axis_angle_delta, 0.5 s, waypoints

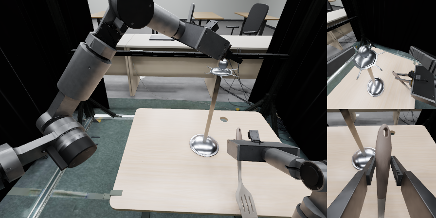R 532 -283 175, 79 -4 -61, -6 -100 0, 24. L 594 -174 476, 38 -82 -43, -90 -43 0, 92. Base. Head 0 38. Camera 138 1 624, 80 0 -61, 1 -100 1

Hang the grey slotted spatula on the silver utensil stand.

right position: 1.4 5.6 8.6; rotation: -0.17 -0.78 -0.61 31.7; gripper: 0.0
left rotation: 0.01 -0.59 -0.81 0.1
base: 0.0 0.0 0.0
